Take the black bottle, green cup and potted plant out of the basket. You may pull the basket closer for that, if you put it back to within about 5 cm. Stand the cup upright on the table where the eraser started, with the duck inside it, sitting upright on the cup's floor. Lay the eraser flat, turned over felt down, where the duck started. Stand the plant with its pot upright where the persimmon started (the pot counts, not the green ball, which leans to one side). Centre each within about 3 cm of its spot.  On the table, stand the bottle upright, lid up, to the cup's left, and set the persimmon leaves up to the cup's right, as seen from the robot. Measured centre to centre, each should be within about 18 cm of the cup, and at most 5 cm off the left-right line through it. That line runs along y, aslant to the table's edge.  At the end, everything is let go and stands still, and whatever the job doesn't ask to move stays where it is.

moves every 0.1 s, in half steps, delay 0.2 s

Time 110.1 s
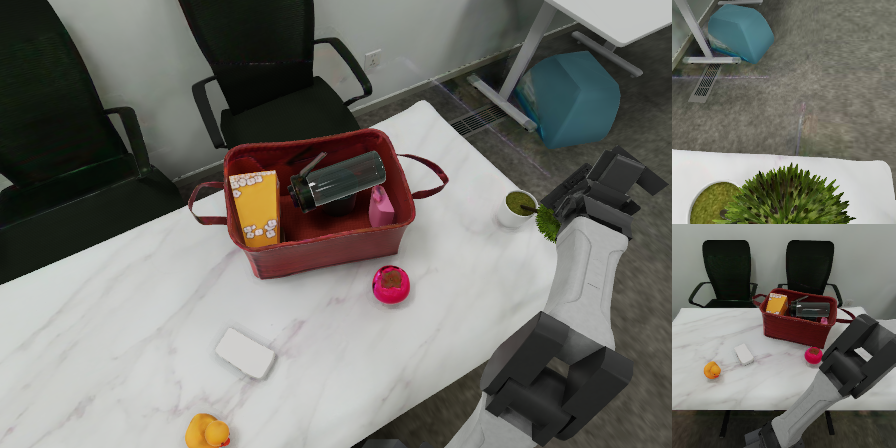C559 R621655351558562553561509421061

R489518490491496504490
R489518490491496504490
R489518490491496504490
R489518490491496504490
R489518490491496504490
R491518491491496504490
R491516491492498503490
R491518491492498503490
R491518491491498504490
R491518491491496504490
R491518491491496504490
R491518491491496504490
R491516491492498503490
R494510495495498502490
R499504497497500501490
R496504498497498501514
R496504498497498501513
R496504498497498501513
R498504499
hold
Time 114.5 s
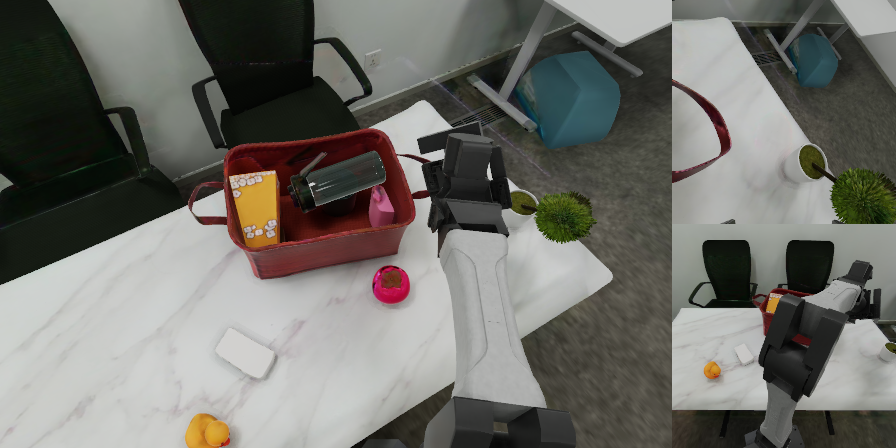C559 R566638352545554571583445489074

R442458522498470461500
R442462522496468460500
R442464522496468460500
R442466522496470460500
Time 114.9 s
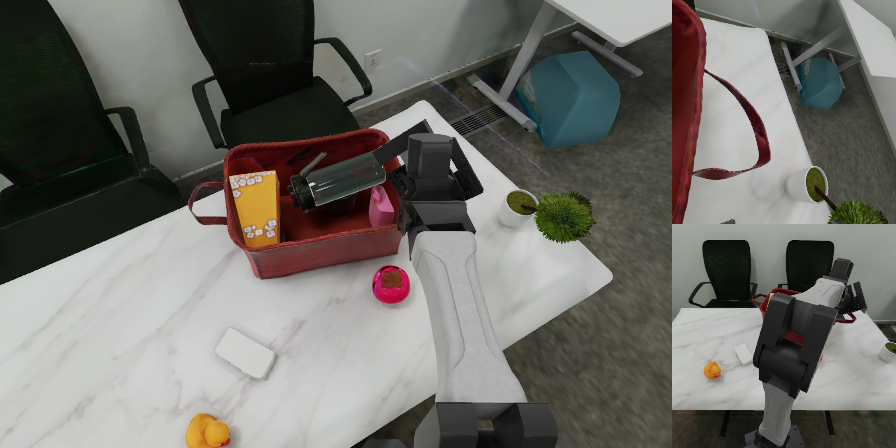C559 R554637355539553575573432510074

R444472523498470461500
R443476525497470462500
R444482526494470463500
R442486527492470462500
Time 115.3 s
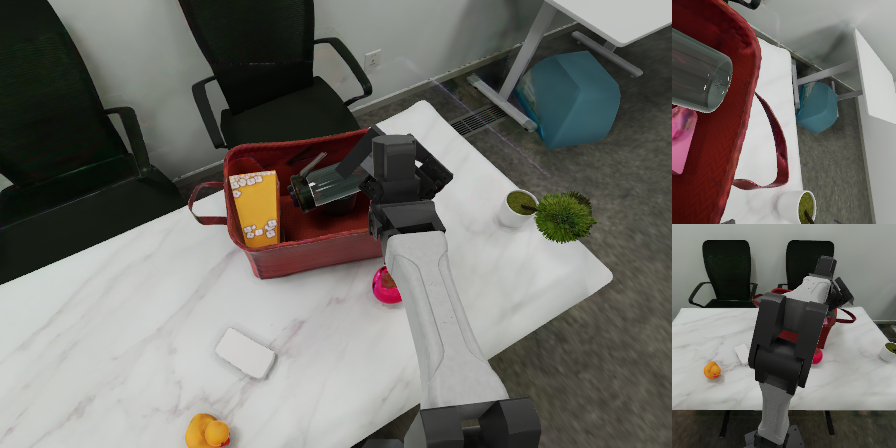C559 R542635356533552579556422528074

R438492529492470462500
R435498532490468461500
R433502535489468461500
R432500537489468461500
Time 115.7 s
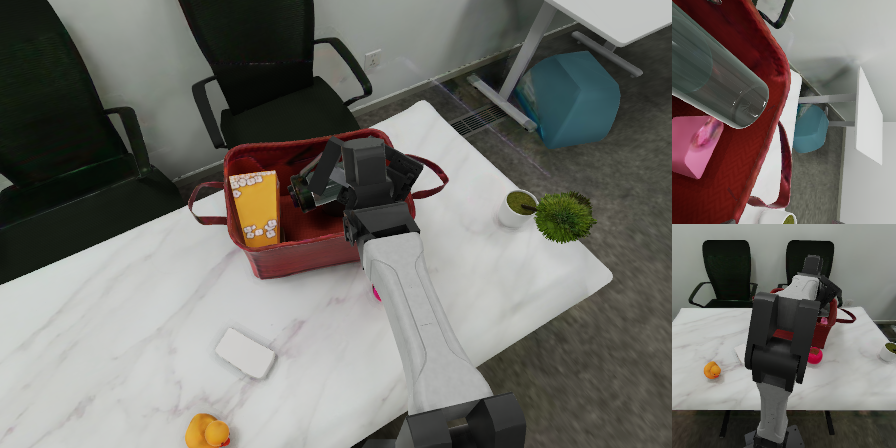C559 R531634358527552581536417542074

R431496535489468461500
R432498533487466460500
R431502530485466459500
R431508530485466459500
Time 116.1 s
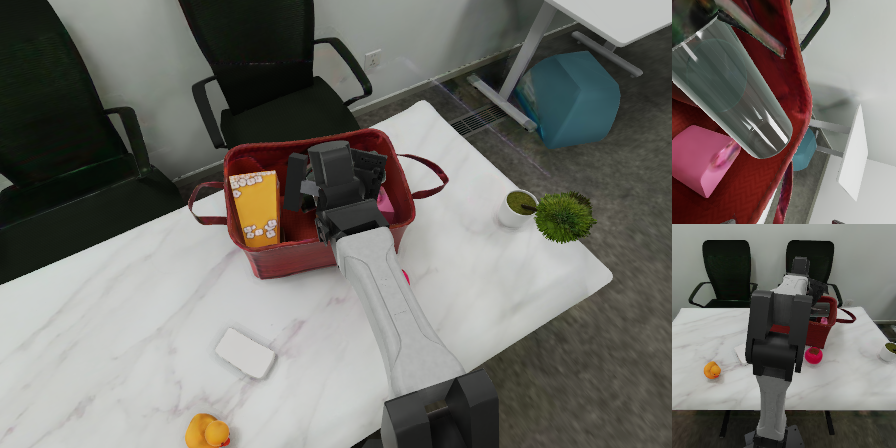C559 R519636361520554582512416553074

R430512527484466461500
R435518530485470463500
R445522533488474467500
R463518528492482476500
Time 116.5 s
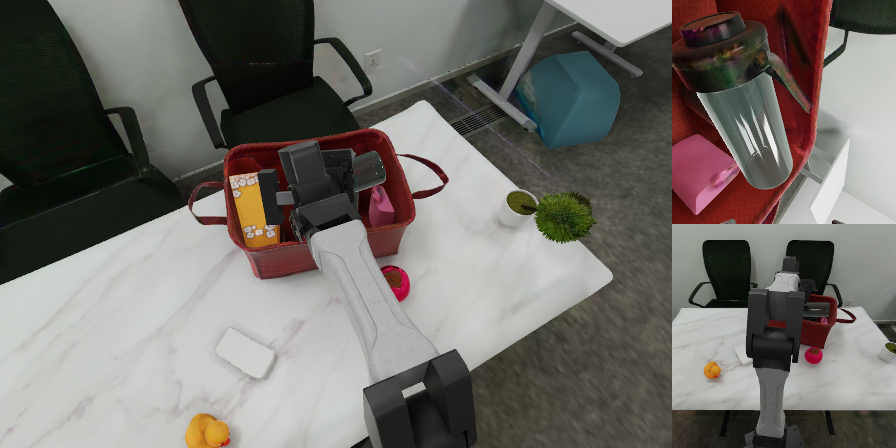C559 R508638364514558580486421560074

R481524529495490484500
R492522529498494490500
R494520533503498495500
R495518531
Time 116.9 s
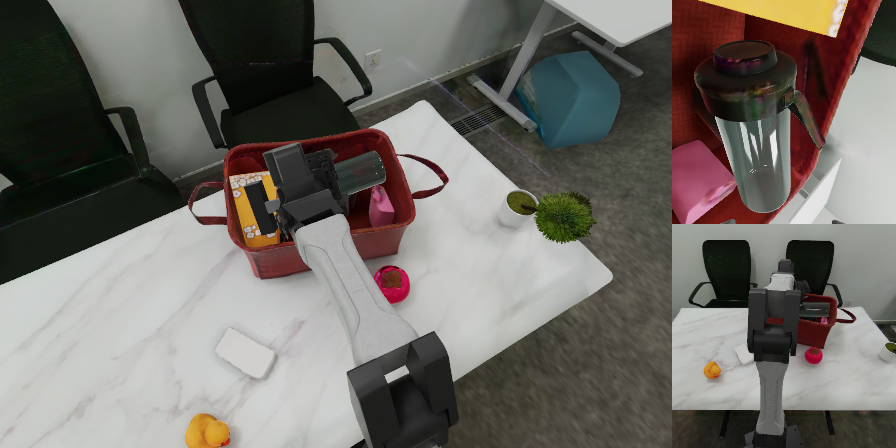C559 R503642366513562578471428563074

R494514533
R494510535508500502500
R493508537508500502500
R494506538510500503500
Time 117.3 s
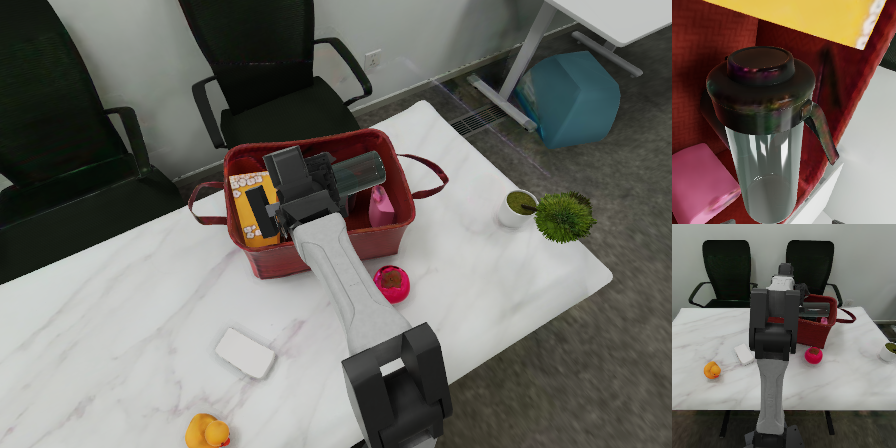C559 R502646367514564576468430564074

R494502538510500503500
R496496534512500504500
R497492532512500504500
R497490532512502506500
